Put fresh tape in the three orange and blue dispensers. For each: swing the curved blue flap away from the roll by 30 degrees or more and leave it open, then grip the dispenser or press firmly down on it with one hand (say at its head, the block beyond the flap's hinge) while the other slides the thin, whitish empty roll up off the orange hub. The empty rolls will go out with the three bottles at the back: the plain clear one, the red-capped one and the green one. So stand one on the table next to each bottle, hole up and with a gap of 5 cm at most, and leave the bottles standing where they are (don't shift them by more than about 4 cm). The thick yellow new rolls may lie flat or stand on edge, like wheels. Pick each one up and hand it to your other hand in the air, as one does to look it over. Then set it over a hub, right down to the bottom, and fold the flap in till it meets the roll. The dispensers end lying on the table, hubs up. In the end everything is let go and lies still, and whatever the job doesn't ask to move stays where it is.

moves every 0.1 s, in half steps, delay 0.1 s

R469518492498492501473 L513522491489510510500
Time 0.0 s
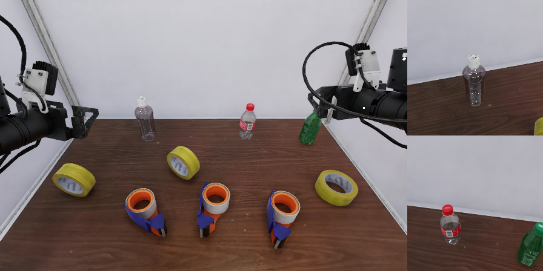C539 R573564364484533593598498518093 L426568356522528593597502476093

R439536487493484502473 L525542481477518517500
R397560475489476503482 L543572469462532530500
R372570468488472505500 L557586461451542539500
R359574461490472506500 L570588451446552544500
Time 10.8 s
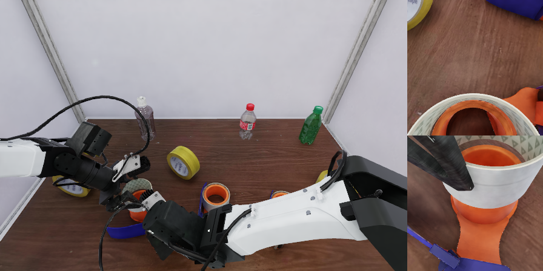C539 R468635320445565552569500573043 L455627338559579516529497404079

L501494502
hold
hold
hold
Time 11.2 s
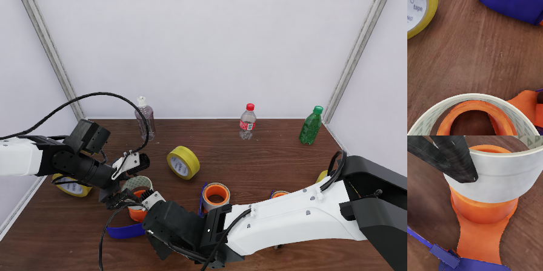C539 R468635320445565552569500573043 L455625338560578517529499404079

R501500502500500500523 L498478533500488502500
R501500502500500500523 L496456565499476504500
R502500500500500500521 L495440614499458506500
R500496500 L486450647495442511500
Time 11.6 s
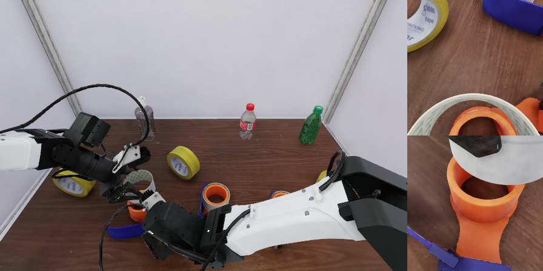C539 R468636320445565552569499573064 L457618343561577521532501405079

R500468500 L476488663488430514500
R501442502 L471516668485422513500
R514422526498498500500 L467544669487418509500
R526404552496496499500 L466558673490416506500
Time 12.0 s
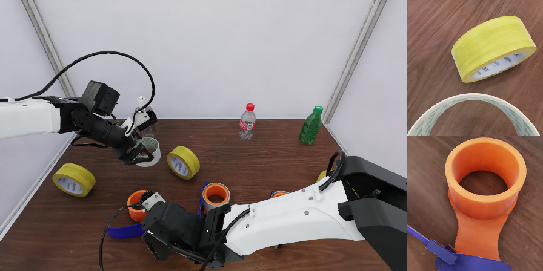C539 R468636319447567552569498573065 L457611367551578536556501417079

R550392597492492498500 L467578669497418503500
R569388630489490495500 L470588672502420500500
R580392645487486493500 L474592646508432500500
R583402640486482488500 L476590624511442499500
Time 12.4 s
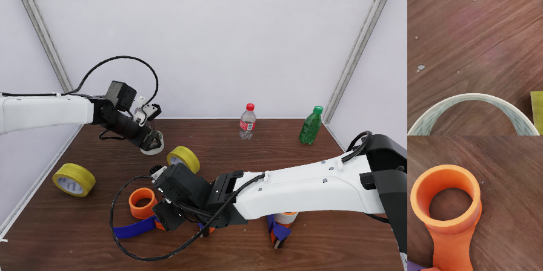C539 R475626335449571550569499572065 L455623390536581546580498440079

R578414618485476486500 L477578583511458499500
R574422601485472486500 L479562559513470499500
R562442575485474486500 L483544543513480499500
R556476557483476484500 L484540533512484501500
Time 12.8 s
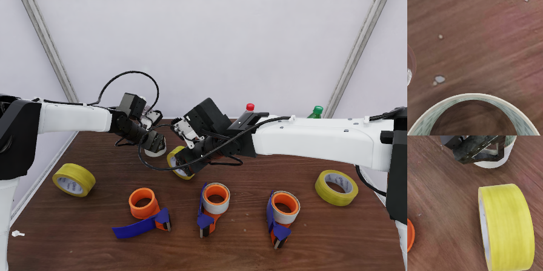C539 R487610360450573546567499574065 L454634399529581551589498454079

R536512519483480484500 L482540522507488504500
R520526493485482486500 L480544514503488505500
R509520480487486493500 L480544507501490506500
R500506482492490498500 L478542505501490506500
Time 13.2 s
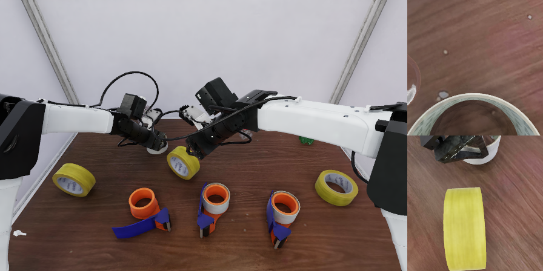C539 R493609366453579540563498578065 L455634402529578555590498455079

R497498489496492501500 L478540505501490506500
R496496493497494503500 L479542503499490506500
R497494495497494503500 L481538502499492506500
R499494498 L485524502499494504500
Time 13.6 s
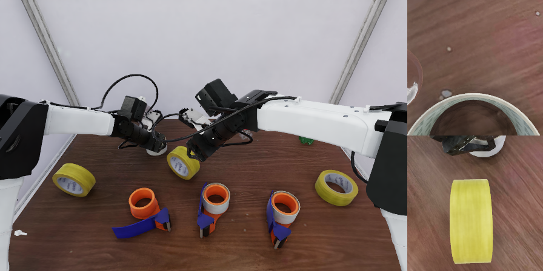C539 R493610364453580536560499580065 L454637402527578556590499457079

R500494500 L491506504
R501496502 L497496503
R503496505
R505498505
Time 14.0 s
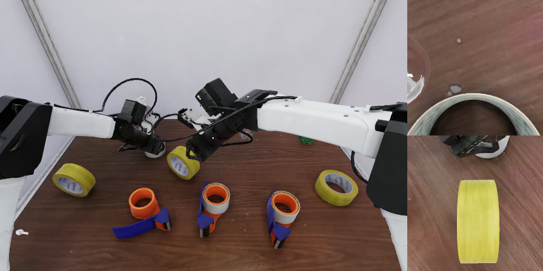C539 R492610364451580535559501581065 L452639403525579557592500460079

R503498505 L503498497
R501498502 L503498497
L503498497
hold
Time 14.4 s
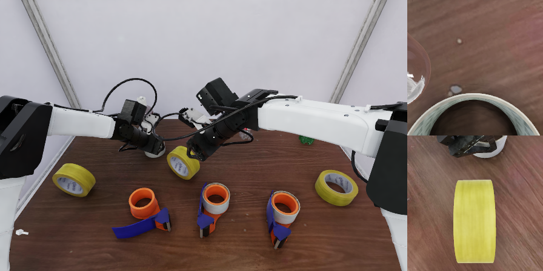C539 R492610364451580535559501581065 L452639403525579557592500460079

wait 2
R493522504 L502498499500500500515
R486548507 L502498499500500500515
R476566513 L500498498500500500513
R471586516
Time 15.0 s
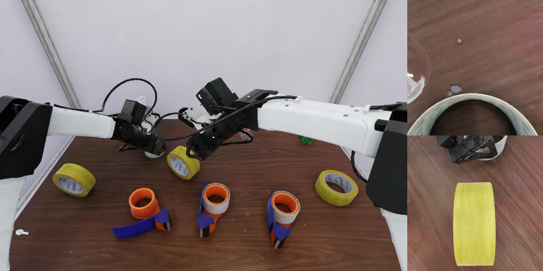C539 R492610365451579536559501581065 L452639403524579557592500460092

R471588516 L496476493
R470576513 L495452486
R470554513 L490430475
R468538515 L488408466
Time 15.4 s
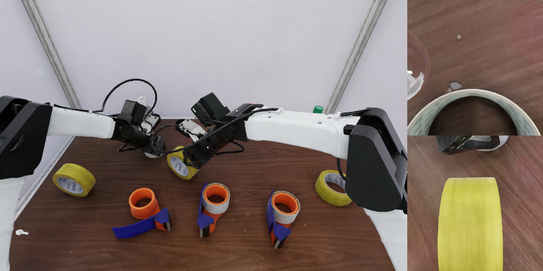C539 R489622367452581534559501581065 L451639402524580555592500460092

R472518512 L490416475
R480508507 L493438486
R485504501 L496470493
R488504499 L496492491
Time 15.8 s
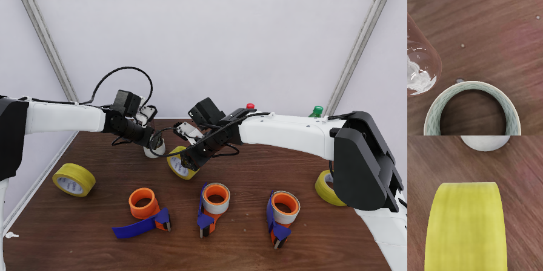C539 R487625369452581534559501581065 L451629399525578558592501460092

R488504499 L496492493
R488504499 L497490495
R490506500 L499488498
R492508498 L500486502
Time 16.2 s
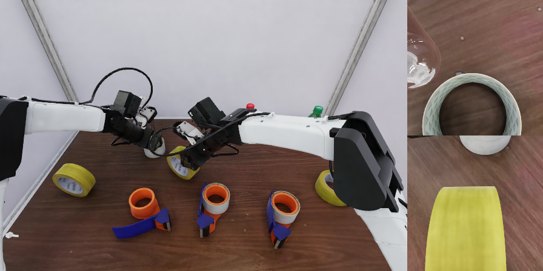C539 R487625370451580535559501581065 L450630398524580556592500460092

R495506497 L500486502
R497502497 L500488502
L500492502
hold
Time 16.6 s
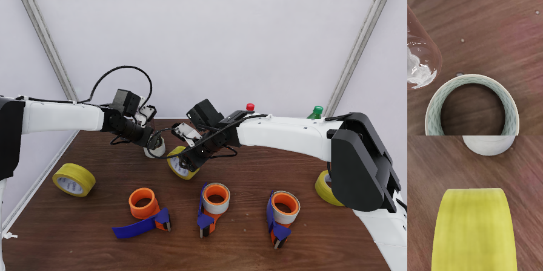C539 R485626369451580535559501581065 L450628398524579556592500460092

hold
hold
hold
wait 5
R502500500500500500463 L501488478511502490462
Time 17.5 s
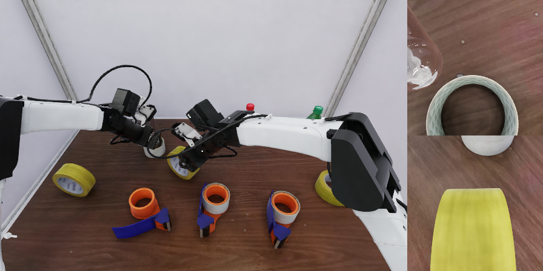C539 R485626369451580535560501580065 L450628398524579557592500460092

R502500500500500500463 L501474453521502481462
R502500500500500500476 L504446417538504462473
R502500500500500498487 L516402409557506444500
R502500500500500500487 L530368404571510429500
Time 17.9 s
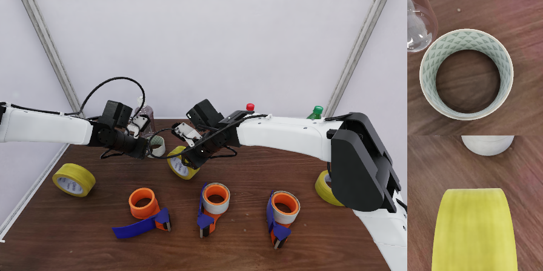C539 R485626369451580535560501580042 L446630385528576559592497460055

R502500500500500500487 L538352404579514423500
R500474498 L539352407579518423500
R499450496500502502490 L542356405576522424500
R489412485495506513490 L542368420567524436500
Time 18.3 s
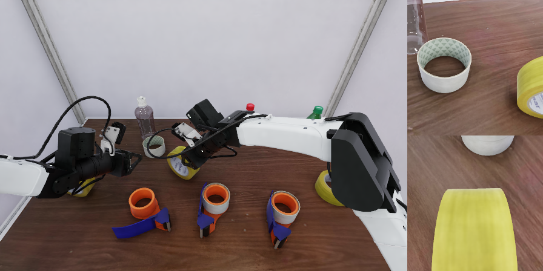C539 R486626369452580535560501580042 L445618367547544576588483455054

R476376480494512525490 L538378431559524445500
R464346471490516539490 L530398460544518462500
R454318460490520549490 L526422478531514473500
R453310457493518552490 L523446489520510484500
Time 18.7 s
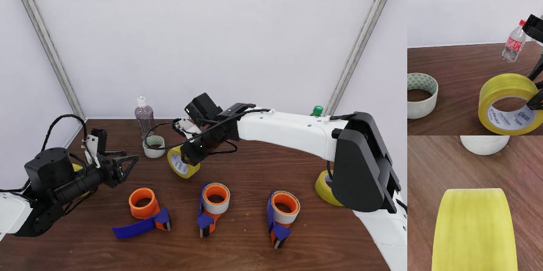C539 R485621367452581533565508575042 L448606357559515579580475445054

R456306460495514552490 L520466493513508489500
R465336475500508543490 L518480492508508494500
R477372484502504533490 L518486492505508495500
R486404490504502524490 L514494493503506497500
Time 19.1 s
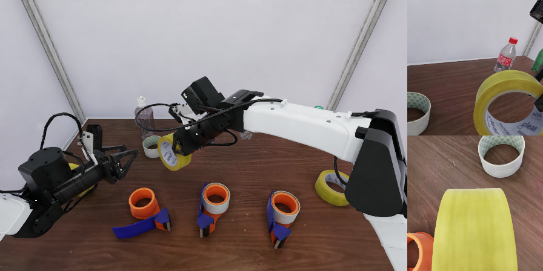C539 R480606363443575534569521569042 L449601357561507579578476442054

R492420490506500518490 L509500496
R490420491508498518490 L504504501
R490418491508496518490 L501508502
R489420493508496518490 L500512502
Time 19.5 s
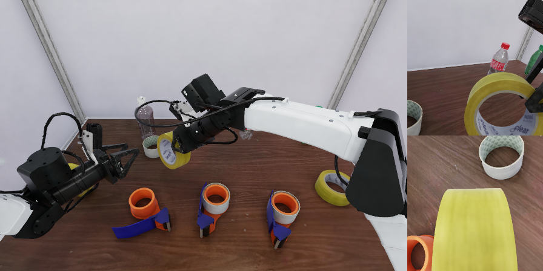C539 R480604363443575534570523568042 L451599356563504577576475439054

R489432493508496516490 L500510502
R490452498507498512490 L500508502
R491480502505498505490 L500506502
R493504504 L500504502
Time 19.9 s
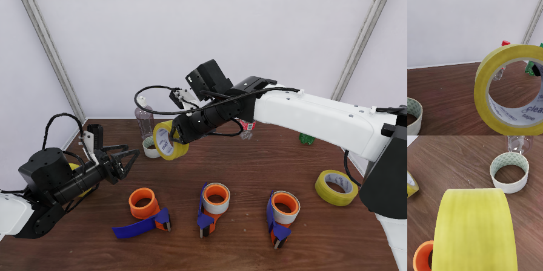C539 R480594361437569536567526569042 L451600356563505577576475440054

R497516505
R499522506
R499524506
R499524504
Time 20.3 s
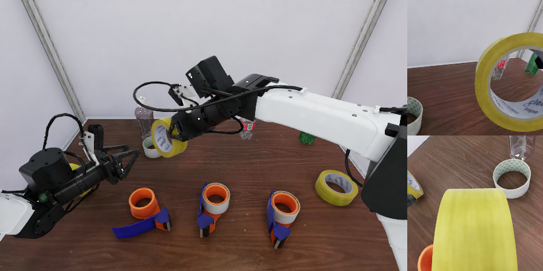C539 R479592361436567536567526570042 L451601356563505577576475440054

R499524504
R499524504
R499522504
R499518504
R501508502
hold
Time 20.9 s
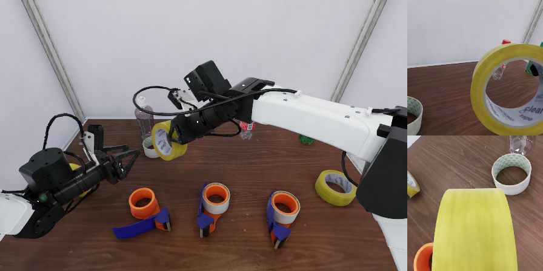C539 R479595362437569535567526570042 L451601356563505577576475440054

R502494500
R502494500
R502494500
R502494500
R502494500
R502494500
R502494500
R502494500
R502494500
R500494500 L513496515
R500494500 L527496531
R500494500 L540492545502502499500
R500496500 L547488551
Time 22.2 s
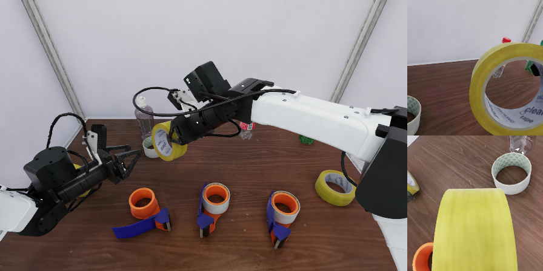C539 R479595362437569535567526570042 L453602358564507577575475439054

L530486536
L527484533505500495500
L523486530505498495500
L522488528505498495500
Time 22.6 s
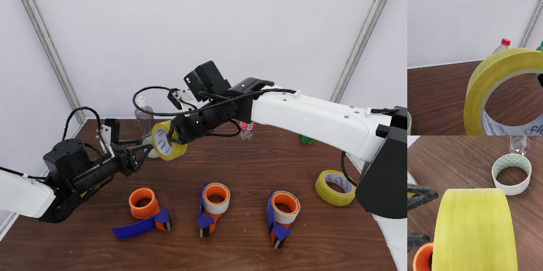C539 R478595362437569535567526570042 L458602364565507576575475439054

L522486526505498495500
L518480521505498495500
L517478523508498494500
L512480517507500496500
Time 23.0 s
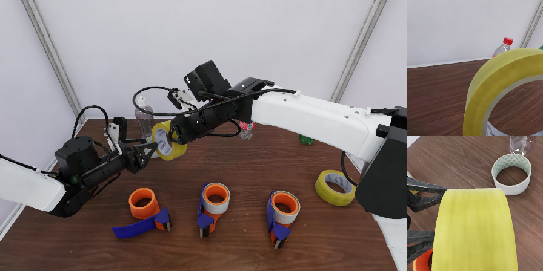C539 R478595362437569535567526570042 L461603367565507576575475439054

L513486515505500495500
L513484515505500495500
L516482518505500495500
L516482518505500495500
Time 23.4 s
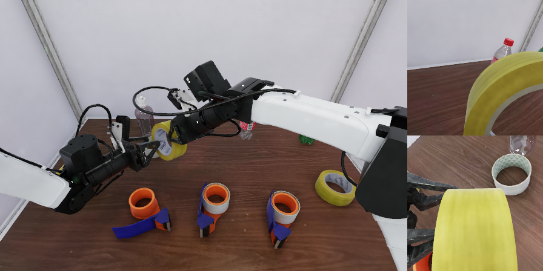C539 R478595362437569535567526570042 L462604369565507576575475439054

L513484514505500495500
L508486508505498495500
L505486505505498497500
L505484505505498495500
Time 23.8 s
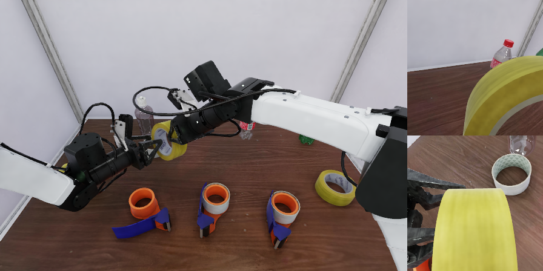C539 R478595362437569535567526570042 L464604370565507576575475439054

L503482505505498495500
L503482505505500495500
L503482505505500495500
L503486505
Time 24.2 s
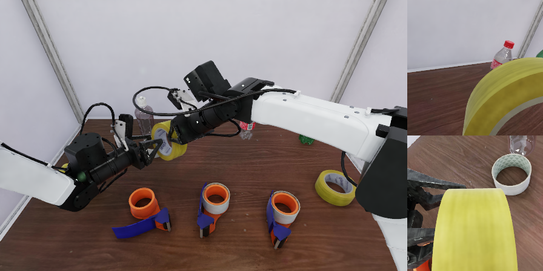C539 R478595362437569535567526570042 L464603370564506576575474439054

L501492502
hold
hold
hold
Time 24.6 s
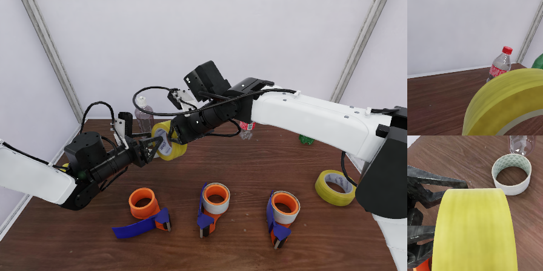C539 R478595362437569535567526570042 L464601371565504576574474438054

hold
hold
L500502500500500502460
L500502500500500502460
L500502498500500502466
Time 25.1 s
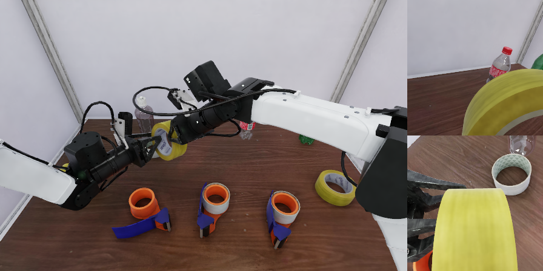C539 R478595362437569535567526570042 L464601371565503576574474438031

L500502500500500502488
L500502500500500502488
L500502500500500502488
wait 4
R502500500500500500528
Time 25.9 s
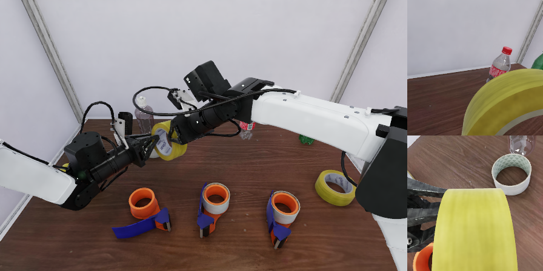C539 R478595362437569535567526570042 L464601371565503576574475438019

R500500500500500500528
R502500499500500500524
R503508497 L500484500505500495490
R505518497 L500476500510500494490
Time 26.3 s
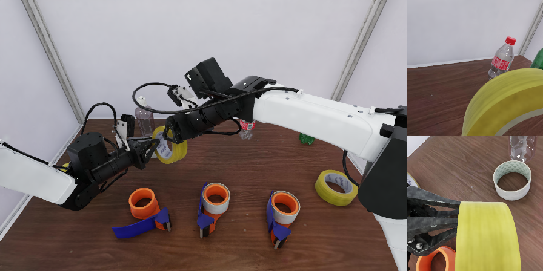C539 R478592362435567536566526570069 L464605371564509576575474439019

R503522497495500495500 L500474500510500494490
R503522497495500495500 L500476500510500494490
R503522497495500495500 L500478500507500496490
R504522499495500495500 L500484500505500495490
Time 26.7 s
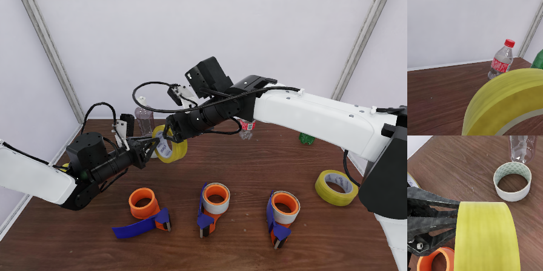C539 R478592362435567536566526570069 L464603371564507576575474439019

R521504491495500495500 L500490500
R536486480 L500494500
R551470469
R561448461
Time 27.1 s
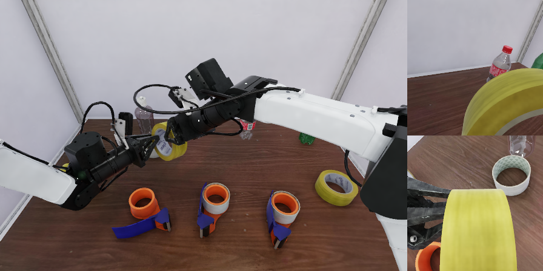C539 R480594361437569535567526570069 L464601371565504576574475438019

R569462453503496495500 L487496485491500510490
R575494446503494488500 L475488469485502519490
R584550434502492476500 L454490443473504535490
R585584430503488470500 L436498425466506545490
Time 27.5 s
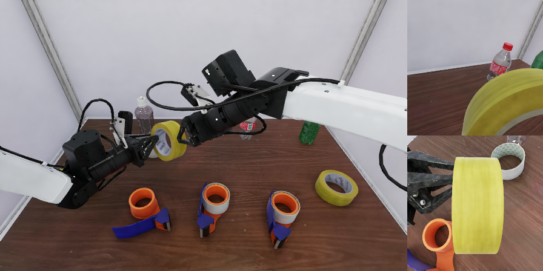C539 R490589352439571534567524571069 L463599369564507576575475439019

R586602426506486467500 L426540408453508558490
R584598426510486467500 L417592401438508569490
R573584429512484470500 L412632390425508578490
R566576434513484472500 L406636378420510583490
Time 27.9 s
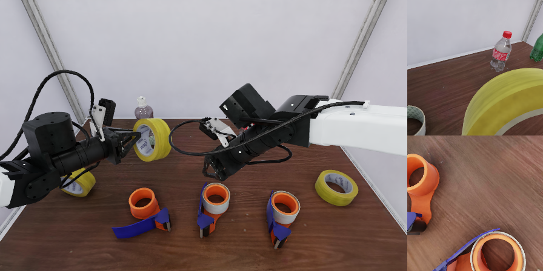C539 R506605339451583528566514574069 L454592358562526574578485440019

R553562451514488477500 L397624365422512584490
R546556462511490480500 L389610355422512584490
R527532482509494488500 L395602365429512577490
R514516495508496494500 L404596373436510569490
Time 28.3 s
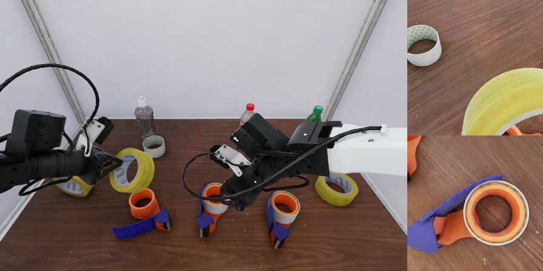C539 R515615329460587527563505578069 L442604344548565559580495440019

R503504505509498498500 L427576402451508550490
R501502504507498498500 L449552430463504532490
R502504500505498497500 L468526453477504517490
R502504500 L481512469485502511490
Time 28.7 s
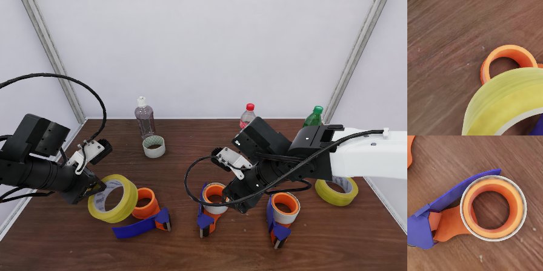C539 R516616329460587529562502578069 L434613334533584544579501439019

R500506498 L485506476488502507490
R500504500 L485504476488502505490
L489506479489502503490
L491508479489502503490
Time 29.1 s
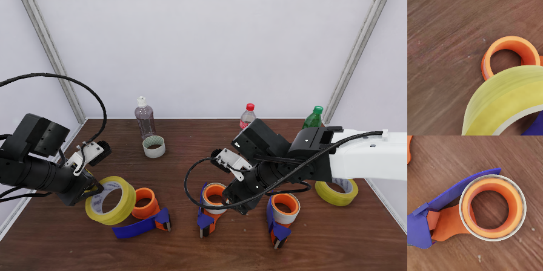C539 R516616329461587530562501579069 L433613333531585542579502438019

L494510482491502502490
L499506487494502501490
L501504494
hold
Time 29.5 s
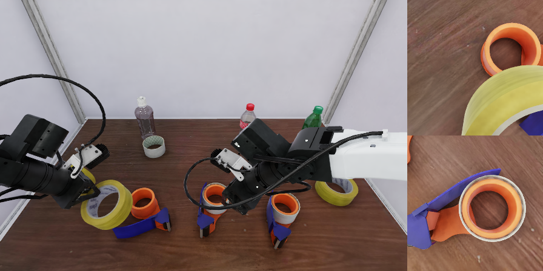C539 R516616329461587530561500579069 L431614330529587539578501438019

L504500501
hold
hold
hold
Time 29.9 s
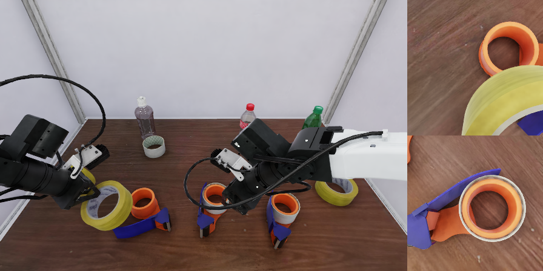C539 R516616329461587530561500579069 L432614330530587538578500438019

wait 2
L512488517
L525474533
L537476552
L544488562
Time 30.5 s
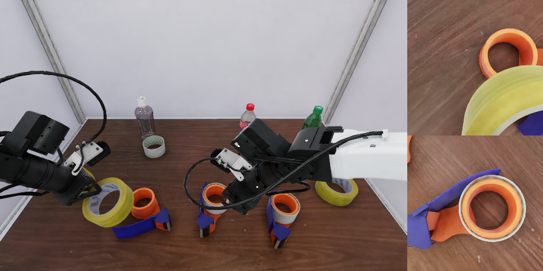C539 R516616329461587530561500579069 L433612333531587539578500438019

L542518554
L540536547
L531542541
L526542537
